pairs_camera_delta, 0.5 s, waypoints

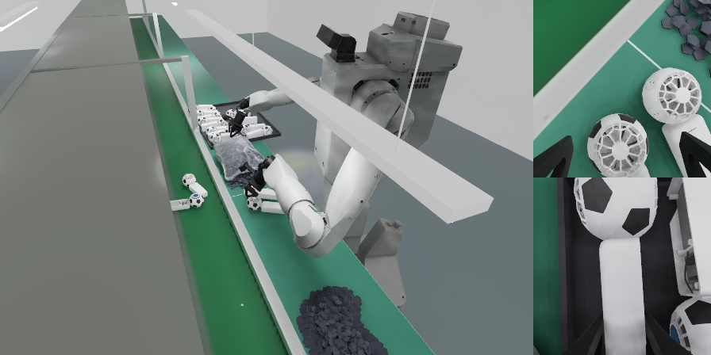R -225 -271 2015, -48 80 35, -34 -54 77, 29. L -66 53 1448, -43 50 75, 47 -59 66, 81. Camera 965, 0 -83 -56

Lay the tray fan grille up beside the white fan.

R: position x=+3 y=-59 z=-46 rotation rx=-2.6 ry=-0.8 rz=+0.2 grip=-29 | L: position x=+2 y=+1 z=+1 rotation rx=-0.1 ry=+0.4 rz=-0.1 grip=+2
